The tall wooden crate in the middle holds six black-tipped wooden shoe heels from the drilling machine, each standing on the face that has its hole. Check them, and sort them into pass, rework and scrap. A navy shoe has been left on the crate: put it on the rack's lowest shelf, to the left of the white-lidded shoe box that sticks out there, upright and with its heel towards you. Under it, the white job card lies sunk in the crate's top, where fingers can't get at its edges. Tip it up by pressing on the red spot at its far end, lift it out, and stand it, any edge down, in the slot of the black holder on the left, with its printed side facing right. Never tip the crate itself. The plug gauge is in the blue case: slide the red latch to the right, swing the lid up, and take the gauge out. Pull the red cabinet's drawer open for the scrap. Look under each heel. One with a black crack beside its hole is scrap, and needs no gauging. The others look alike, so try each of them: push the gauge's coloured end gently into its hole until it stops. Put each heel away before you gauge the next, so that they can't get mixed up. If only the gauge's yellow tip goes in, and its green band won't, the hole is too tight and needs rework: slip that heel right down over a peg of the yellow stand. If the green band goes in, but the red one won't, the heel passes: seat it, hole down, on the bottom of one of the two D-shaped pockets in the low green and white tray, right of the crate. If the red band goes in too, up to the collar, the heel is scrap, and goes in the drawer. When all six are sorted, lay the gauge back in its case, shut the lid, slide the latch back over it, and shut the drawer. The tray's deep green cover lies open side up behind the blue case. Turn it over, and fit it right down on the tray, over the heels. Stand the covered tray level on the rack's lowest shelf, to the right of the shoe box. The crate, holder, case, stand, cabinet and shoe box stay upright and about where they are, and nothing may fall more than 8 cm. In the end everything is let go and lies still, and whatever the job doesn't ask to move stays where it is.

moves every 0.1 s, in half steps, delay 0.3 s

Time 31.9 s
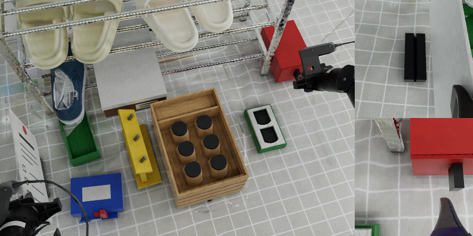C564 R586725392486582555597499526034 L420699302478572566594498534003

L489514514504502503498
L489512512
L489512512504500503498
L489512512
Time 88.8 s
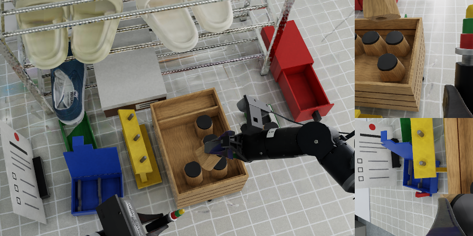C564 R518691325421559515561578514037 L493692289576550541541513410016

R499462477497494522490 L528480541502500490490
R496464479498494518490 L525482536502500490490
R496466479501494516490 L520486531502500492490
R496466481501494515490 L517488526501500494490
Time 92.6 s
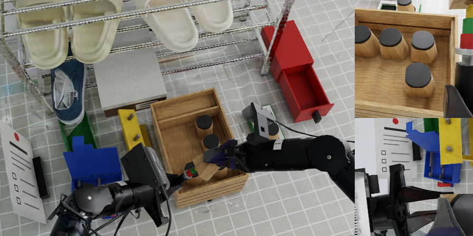C564 R515683318419557517559579517037 L499700310572559537542505409016

R502504500 L496504499
L496506499
L496504499
hold
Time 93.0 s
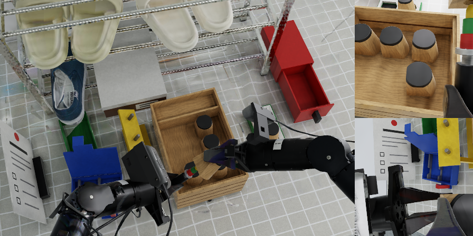C564 R515683318420557518559579517037 L499700311571561537542505410016

hold
hold
hold
L504498501
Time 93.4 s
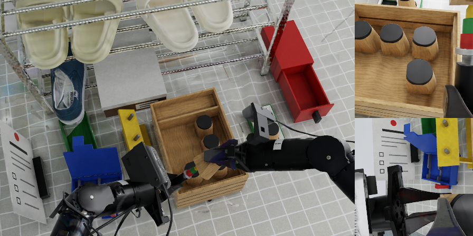C564 R515684319420557518560578517037 L498700310570561536543505410016

L506494501
L511488504
L517484506
L519484508
L519484506
L519484508
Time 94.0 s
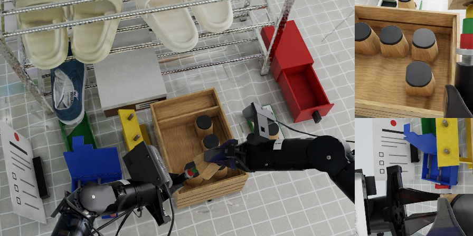C564 R515684319420557518560578517037 L500699311570561537543505410016

L519484508
L513486507
L507492504
L504496503
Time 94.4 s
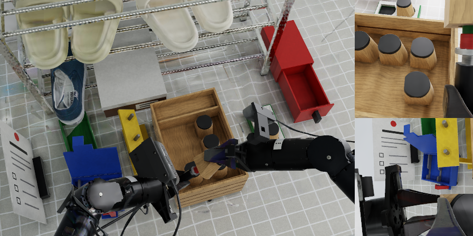C564 R515684319420557518560578517037 L502697311570562536542505410016

L504496503
L504496503
L504496503
L504496503
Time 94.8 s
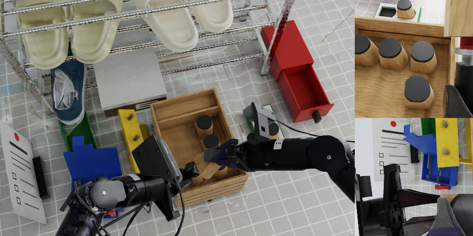C564 R516684319420557518560578517037 L503696312570562536543505410016

L502496502
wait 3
L492504498
L484510497
L473520492
L466532485
L459538481
L455540478
L455536470
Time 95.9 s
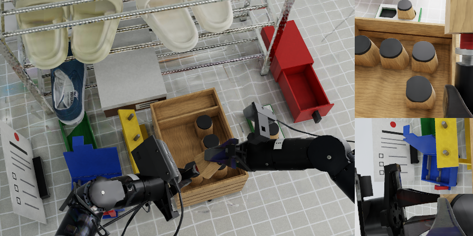C564 R516684319420557518560578517037 L502698312570561537542506409016

L455534462500502498490
R511504515501502494490 L468506440505504497490
R524508530504502489490 L482482423509506494490
R533510540507504485490 L489464414510506492490
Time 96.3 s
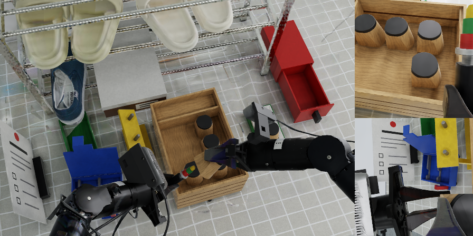C564 R516684319420557518560578517037 L494703310569561539544507411016

R545516558513506478490 L494462413510508490490
R553520568516504475490 L494464413510506490490
R558522575516504471490 L494464413510506492490
R562524576516504471490 L497480436505506495490
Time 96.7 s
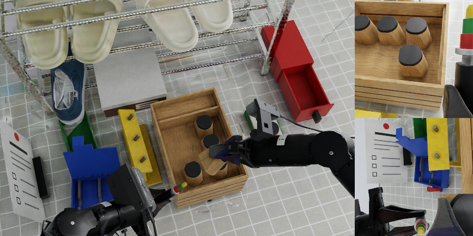C564 R519685322423561520564575518037 L492699301571557542543512411016

R562524576517504469490 L498496461
R562524574519504469490 L498510479494502499490
R564522577519504469490 L497514485494500499490
R564522577519504469490 L499514485494500499490
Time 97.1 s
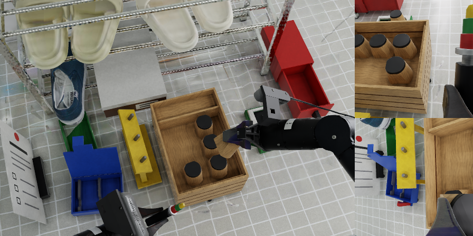C564 R529688334434570527575562523037 L491691290574550544541518411016

R566520577516504471490 L499514487494502499490
R566520577516504471490 L498510489
R565520579518506471490 L499506494
R565520579519506469490 L501502496
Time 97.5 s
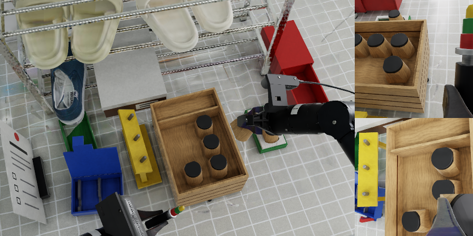C564 R538692345446577535584547526037 L491692289574551544541517411016

R565520581519506469490
R566520583521506470490
R566522583520506472490
R554538575519504475490
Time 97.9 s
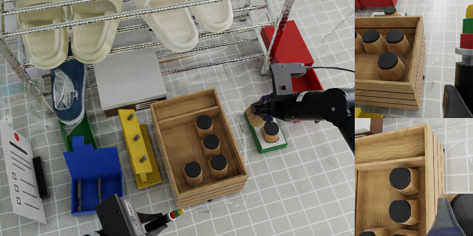C564 R548696356459582541591531528037 L491693289575551543541515410016

R543554566517504479490
R535564556514504482490
R522578541509502488490
R510584529508502491490
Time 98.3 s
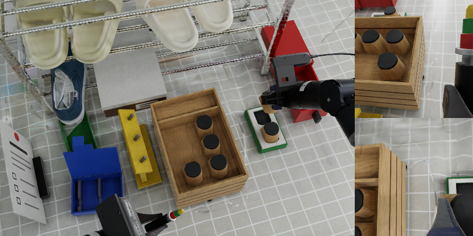C564 R556702366471583548594517529037 L491693288575551542541515410016

R502580521507500495490
R498556518507500497490
R497546516
R495538515
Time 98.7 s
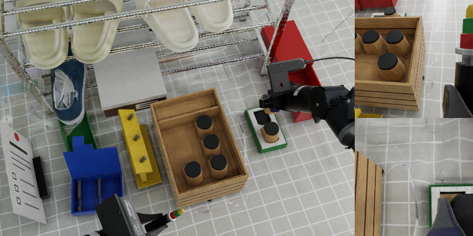C564 R558714370476583550595511528037 L491693288575551542541515410016

R495538513
R496536511
R498528510
R498522510
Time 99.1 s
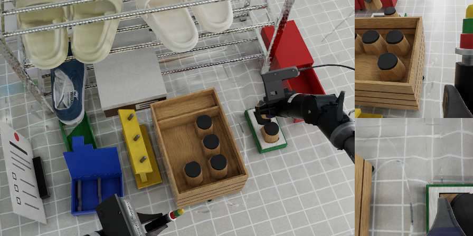C564 R558722371476583551595509529037 L491693288575551542541515410016

R498520510
R498520510
R498520510
R498520508
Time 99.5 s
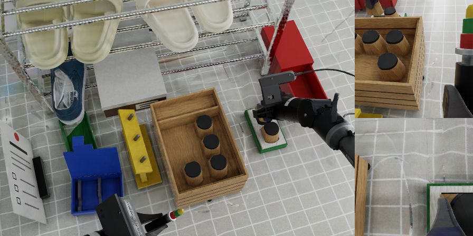C564 R557727371476583551595510529037 L491693288575551542541515410016

R498512508
R500508508
R500502508
R501502506
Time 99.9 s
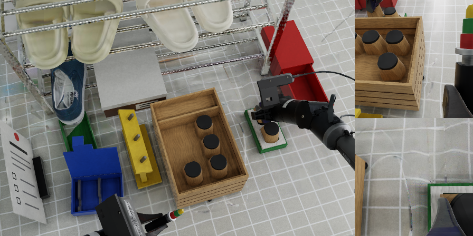C564 R557730371476583551595510529037 L491693288575551542541515410016

R501502506
R501502506
R501502506
hold
hold
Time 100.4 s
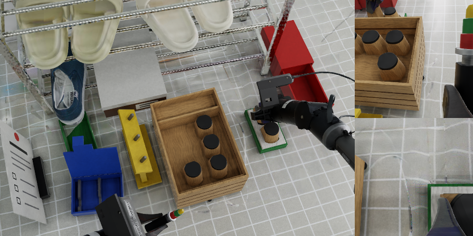C564 R557730372476582552595509529037 L491693288575551542541515410016

hold
hold
R504506501
R505512503500502500490
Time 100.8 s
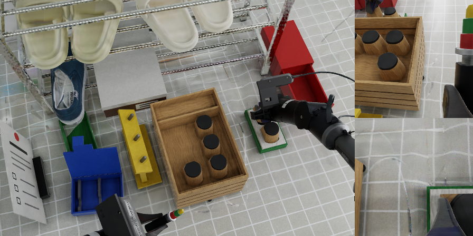C564 R557731372476582552595509529037 L491693288575551542541515410016

R505516503
R506518501
R510512500
R513506499
R517502497
